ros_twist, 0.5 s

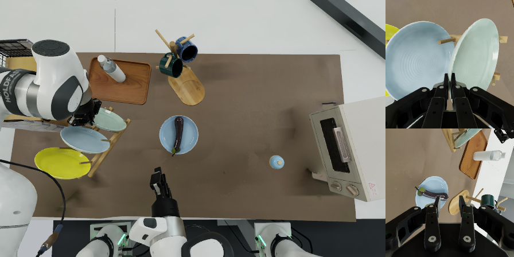R 364 103 258, 66 24 -71, 67 24 70, 36. L 551 389 181, -35 24 -91, 75 -51 -42, 6. Camera 444 -6 866, 12 0 -99, 0 -100 0

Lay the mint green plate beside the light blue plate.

right_twist: {linear: {x: -0.001, y: 0.001, z: 0.000}, angular: {x: 0.00, y: 0.00, z: 0.00}}
right_gripper: {position: 0.037}
left_twist: {linear: {x: -0.008, y: -0.004, z: 0.168}, angular: {x: -0.28, y: -0.18, z: -0.18}}
left_gripper: {position: 0.000}
